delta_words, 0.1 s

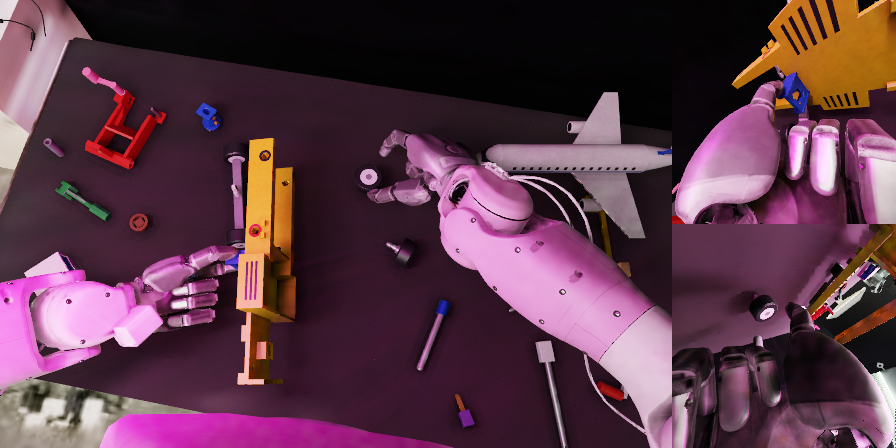R 75 728 308, -51 86 8, -28 -8 -96, 64, tips -56 -60 201, -53 -136 201, -26 -78 97, -6 -81 91, 13 -87 80. L -138 698 165, 95 -19 27, 23 97 -13, 42, tips -52 73 194, -54 127 195, -28 80 95, -9 83 91, 11 89 80. Camera 802, 0 95 30, 100 0 0

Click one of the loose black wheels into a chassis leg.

R right 3 down 11 away 4 tipright 1 open 2t500499500i500501500 L right 0 tipaway 0 close 42t500499500i500500500
